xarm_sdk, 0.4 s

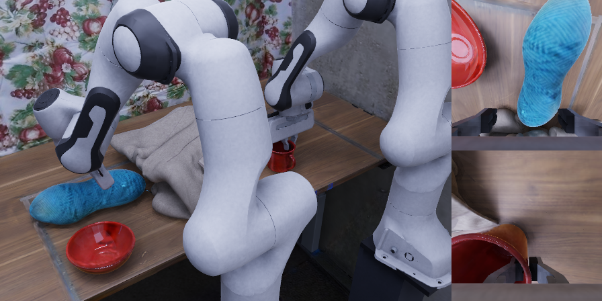R 460 -274 65, -22 3 -98, 5 -100 -5, 6. L 553 328 142, 12 -34 -93, 99 5 11, 78. Camera -455 628 856, 69 -49 -54, -58 -82 0
right.set_servo_cartesian([459.9, -273.5, 65.3, -177.3, 12.3, 3.7])
right.set_gripper_position(66)
left.set_servo_cartesian([553.3, 327.5, 142.1, 173.1, 19.8, 90.7])
left.set_gripper_position(845)

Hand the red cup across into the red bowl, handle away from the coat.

right.set_servo_cartesian([460.8, -273.5, 65.3, -177.3, 12.3, 3.6])
right.set_gripper_position(0)
left.set_servo_cartesian([539.6, 328.2, 169.3, 175.7, 20.1, 93.3])
left.set_gripper_position(850)
